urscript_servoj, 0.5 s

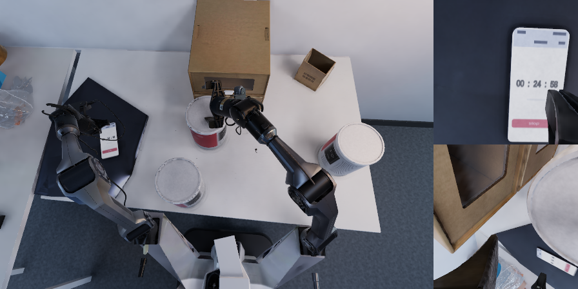R joints 39 109 -108 9 43 110, 412 82 237, 49 54 -69, -78 -9 -62, 99. L joints 32 108 -85 -6 59 21, 352 527 96, 20 6 -98, 30 -95 1, 0. Camera -1 4 958, 34 5 -94, 5 -100 -3
servoj([0.6804, 1.9009, -1.8890, 0.1602, 0.7449, 1.9171]) # right
rq_move(1) # right
servoj([0.5618, 1.8800, -1.4785, -0.1075, 1.0237, 0.3647]) # left
rq_move(255) # left

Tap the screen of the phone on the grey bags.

servoj([0.6842, 1.9243, -1.8878, 0.1481, 0.7568, 1.9124]) # right
rq_move(0) # right
servoj([0.5383, 2.0229, -1.5056, -0.0485, 1.0594, 0.3321]) # left
